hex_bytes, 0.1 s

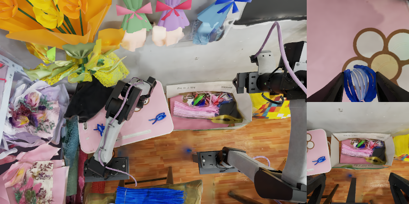R 339 537 244, -3 89 45, 100 0 8, 90. L -133 966 292, -45 89 -1, 12 7 99, 43. Camera 1029, -1 96 29, 100 1 0

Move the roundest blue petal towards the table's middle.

8008008008008008000008497478217ED800834934
